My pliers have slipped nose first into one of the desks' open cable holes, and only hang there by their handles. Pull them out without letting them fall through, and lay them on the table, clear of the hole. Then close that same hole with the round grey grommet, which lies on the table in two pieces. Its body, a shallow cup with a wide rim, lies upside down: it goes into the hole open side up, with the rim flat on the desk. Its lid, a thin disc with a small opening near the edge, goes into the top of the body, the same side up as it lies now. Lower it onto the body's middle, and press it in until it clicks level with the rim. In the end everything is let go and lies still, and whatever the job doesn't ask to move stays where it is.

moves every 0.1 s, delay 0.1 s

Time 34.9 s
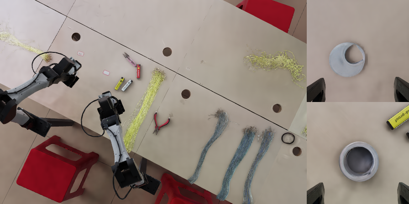C585 R447863276487592538594499535079 L391872317511598519577504436075

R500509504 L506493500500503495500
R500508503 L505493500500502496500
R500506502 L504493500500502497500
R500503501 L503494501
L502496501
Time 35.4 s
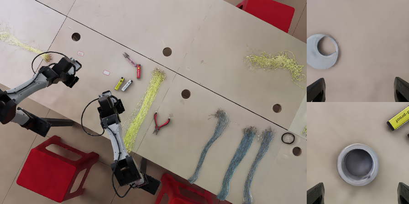C585 R447865277488592538594498535079 L392871317515597517575501434075

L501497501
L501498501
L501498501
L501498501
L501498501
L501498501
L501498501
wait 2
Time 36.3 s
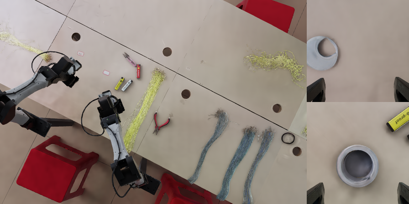C585 R447865277488592538594497535079 L392870317515597518575500434075

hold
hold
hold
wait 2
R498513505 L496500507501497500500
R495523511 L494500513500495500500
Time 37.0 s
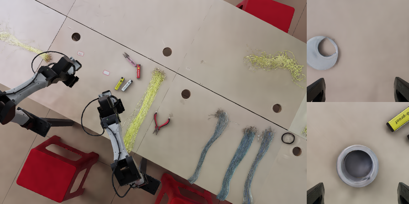C585 R447865277488592538594497535079 L392870317515597518575500434075

R494529514 L492501516500494500500
R495522513 L490502519500493500500
R495510513503500502500 L489506517499494501500
R495502513504500502500 L489509516498494502500
R496500510504500502500 L492510510498496502500
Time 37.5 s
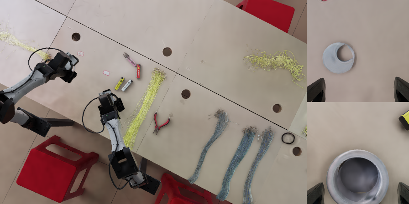C585 R446875280489593536594497535079 L389868324516596521580500440075

R497500508 L493510508497497502500
R498498506 L493510506497497502500
R498499505 L493510508497496502500
R499500504 L493510508498496502500
R499501503 L493510508498496502500
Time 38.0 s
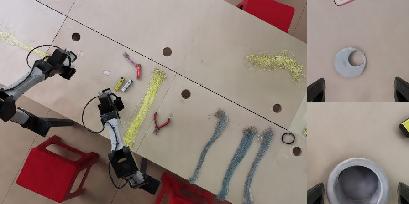C585 R445876281488592537594497535079 L388868327515597521582500443075

R499501503 L493510508498496502500
L494510506498497501500
L495510503497498502500
L496510501497498502500
L497510500497499502500
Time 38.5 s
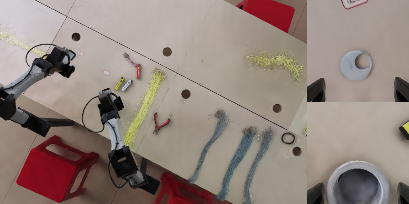C585 R445876281488592538594497535079 L387868329514597522583500444075

R500499501500500500460 L497510500498499502500
R501499500500500500460 L496510500498499501500
R501499501500500500460 L497509500
R500499501500500500460 L498506500
R500499501500500500460 L499504499
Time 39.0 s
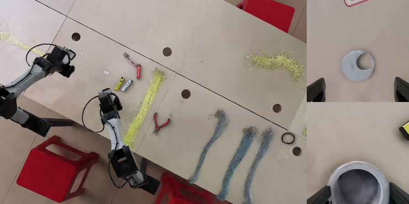C585 R445876282488592538594497535059 L386870330513597520584500445075

R500499500500500500460 L500503499
L500503499
L499503499
L499503498
L499502498
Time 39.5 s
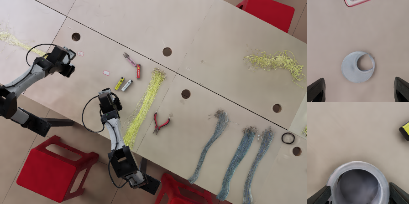C585 R445876282488592538594497535059 L386870330513597521584500445075

hold
hold
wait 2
R501485500 L501507502499500500493
R501471500 L501514504500500500493
R514464501499503500490 L502520505500500501492
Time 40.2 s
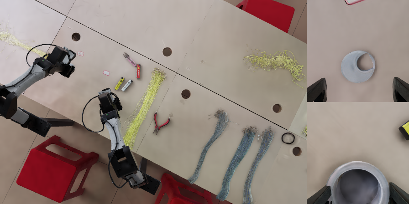C585 R445874282489592537594497535059 L386872330513597520584500445069

R527462500499506500490 L501522506
R527470497500506500490 L502514507
R534477496499508500490 L502509506
R536483495498508500490 L502505505
R542485496498510500490 L501505503
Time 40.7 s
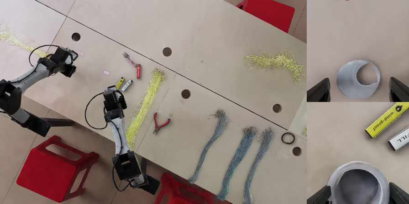C585 R455866283492593536596497527059 L387878331513597520584500445065

R533486497499508500490 L500505502
R533484497500508500490 L499504501
R533483497500508500490 L499504501
R539481498499509500490 L499504501
R531482499500507500490 L499504501
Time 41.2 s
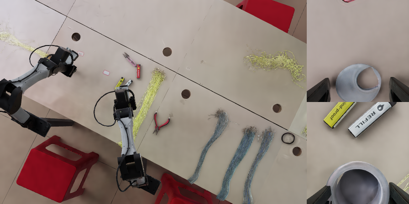C585 R470864282498594533599497514059 L387879331513597520584500445065

R533482499500508500490 L499505500
R534484498500507500490 L498506499499500501500
R540484497500509500490 L497507498
R531485498501507500490 L497507498
R532487498500507500490 L497507497
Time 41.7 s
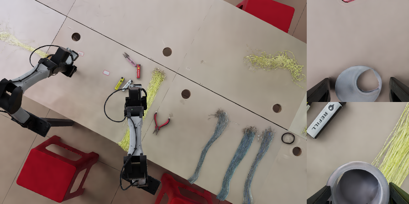C585 R486862283502595531600497500059 L387880331513597521584500445065

R533487498500507500490 L496507497
R539487500499508500490 L496507496497500502500
R531491499499506500490 L496507496497500502500
R532497497498506501490 L496507496497500502500
R532504495496507501490 L496507496497500502500
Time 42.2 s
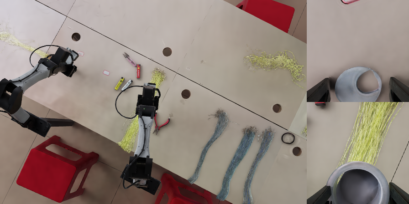C585 R500857284506595532599497488059 L387880331514597521584500445065

R538506496495508501490 L496507496497500502500
R530505497496506501490 L496507496497500502500
R531505497496506501490 L496507496497500502492
R531506496496507501490 L496507496497500502493
R538507497496508502490 L495508495497500502500
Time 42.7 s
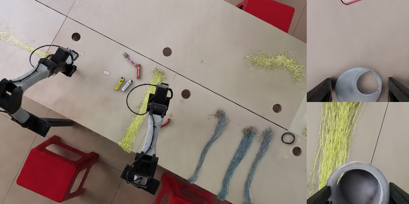C585 R513858284509596528597497477059 L387880332514597521584500445058

R529506496496506501490 L495508494497500502500
R532507495496507502490 L495508494497500502495
R532507496496507502490 L495508494497500502495
R537508498496508502490 L495508494497500502500
R528508496496507501490 L495508493496500503500
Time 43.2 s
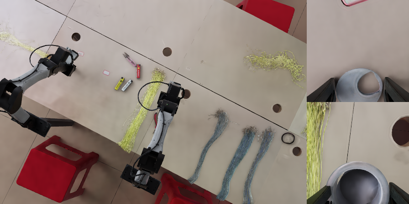C585 R528859285511596524594498465059 L387880332514597521584500445053

R527509494496507502490 L495508493496500503494
R523508494496506502490 L495508493496500503494
R524508497496506502490 L495508493496500503500
R522508496496506501490 L495508493496500503500
R520508494496506501490 L494508493496500503500
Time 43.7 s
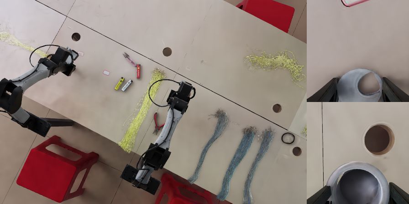C585 R540861286513597521590498457059 L387880332514597521584500446048

R512507493497504502490 L495508492496500503500
R507509495497503502490 L495508492496500503493
R504512495497502501490 L494509492496500503493
R503514496498502501490 L494509492496500503494
R503514497 L494509492496500503494
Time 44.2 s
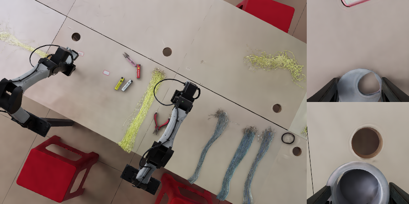C585 R543862285512597520589498455059 L387880332514597521584500446047

R504515497 L494509492496500503494
R504518496498502501490 L494509492496500503504
R503518495497502502490 L494509492496500503490
R501516494497502502490 L494509492496500503490
R501513494497502502490 L494509492496500503490
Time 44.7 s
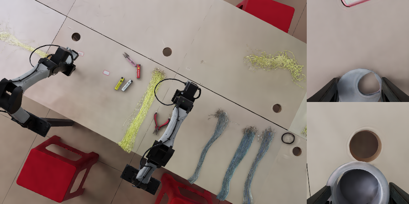C585 R544864286513597520589498454059 L387880332514597521584500446047

R500510495 L494509492496500503490
R500510495 L494509492496500503490
R500510495 L494509492496500503490
R500509495 L494509492496500503490
R500507496 L494509492496500503490
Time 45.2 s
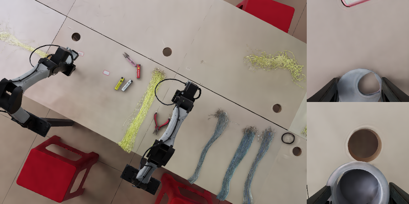C585 R544866285512598519588498453059 L387880332514597521584500446047

R500504497 L494509492496500503490
R499502499 L494509492496500503490
L494509492496500503490
L494509492496500503490
L494509492496500503490
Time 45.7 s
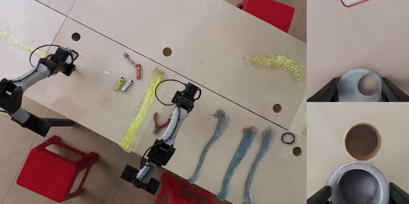C585 R544867284511598517588498453059 L387880332514597521584500446047

L494509492496500503490
L494509492496500503490
R504504506 L496494493497501502490
R508509511 L498480495
R512512516 L510474487498505501490
R514511517 L522469480500508500490
R512505513 L527468484503509498490
R509501509 L536466483505511496490
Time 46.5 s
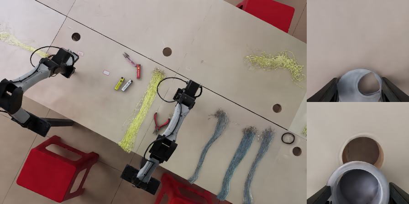C585 R548873289511598517588498452059 L389879325509599514581501441047

R507499507 L539465484506511495490
R506500507 L543464481506511494490
R505500505 L537466487506509494490
R503501504 L536467486506509493490
R503501503 L538468485506509493490
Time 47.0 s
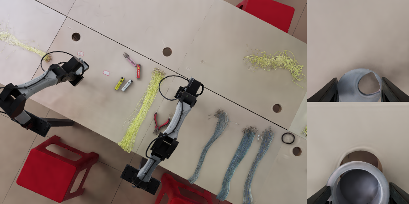C585 R549875291512598517588498452060 L400877316511599512571501429047

R503501503 L542468481505511493490
R503499503 L538468485505509493490
R503499504 L538472485505509493490
R504499505 L537476481504509494490
R505499506 L542478477503511494490
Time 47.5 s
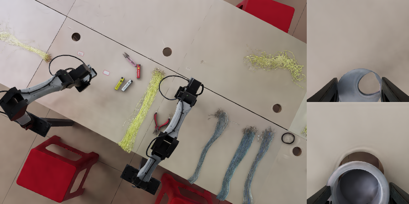C585 R549876291511598516588498452060 L411873307514598512561501421047

R504498505 L536481482503509495490
R504499505 L536485482502509495490
R504499504 L536487480502509496490
R504500505 L542486476502511495490
R503500504 L537485479502509495490
